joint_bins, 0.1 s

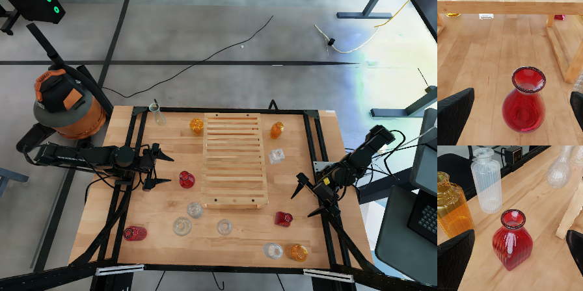R joints 39 13 15 -30 -1 1, -139 -290 142, -57 69 -45, 77 63 0, 80. L joints -3 18 13 -21 -3 -2, -10 226 140, -2 -90 -44, -100 2 0, 80. Camera -255 21 927, 42 1 -91, 2 -100 0

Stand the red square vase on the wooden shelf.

130 128 127 128 130 129 255 128 130 130 126 129 128 255
